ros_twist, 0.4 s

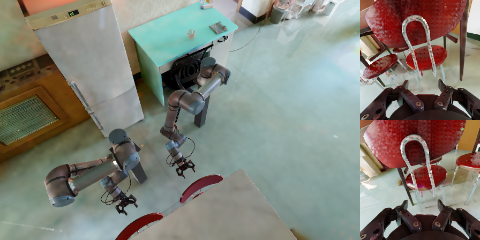R -420 198 -252, -81 8 -58, 28 92 -27, 87. L -293 688 -249, -81 1 -59, 20 94 -27, 88. Camera -712 618 1455, 35 -37 -86, -72 -69 0

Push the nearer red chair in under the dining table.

finished: true
